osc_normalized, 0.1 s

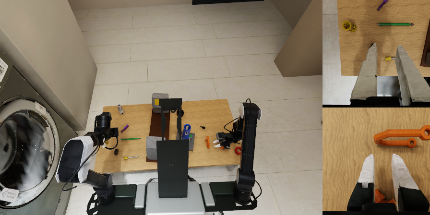R 259 -293 322, -1 70 -72, 100 3 2, 21. L 270 327 547, 58 1 -81, 3 -100 0, 25. Camera -189 39 1439, 56 1 -83, -3 -100 -3

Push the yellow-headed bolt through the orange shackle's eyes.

[0.000, 0.000, 0.000, 0.000, 0.000, 0.000, 0.57, 0.000, 0.000, 0.000, 0.000, 0.000, 0.000, 0.52]
